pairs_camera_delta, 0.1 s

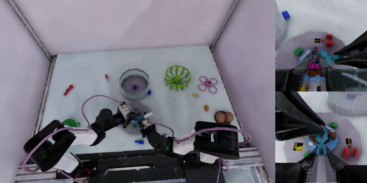R 12 157 884, -51 -62 59, 86 -43 28, 8. L -18 121 895, 82 -33 47, 54 74 -41, 8. Camera 923, -1 -49 -87

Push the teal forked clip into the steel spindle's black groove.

R: position x=+1 y=+5 z=+8 rotation rx=-0.3 ry=+1.9 rz=-1.7 grip=-8 | L: position x=+3 y=+2 z=-2 rotation rx=-0.2 ry=+0.7 rz=+0.7 grip=-8
